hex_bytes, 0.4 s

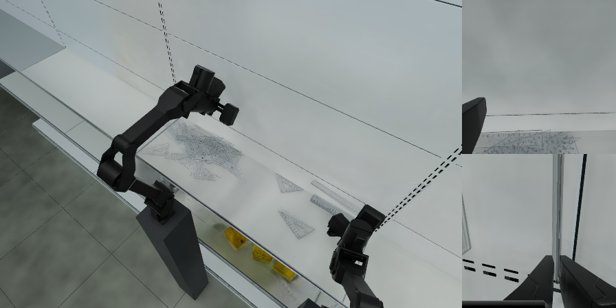R 435 839 369, 64 33 70, 19 -94 26, 2. L -25 680 711, 48 65 59, 78 -1 -63, 86. Camera 949, 0 80 60, 100 0 0

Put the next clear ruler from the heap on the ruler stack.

7987FE7F07FC7A4812FFF800800800800800800000
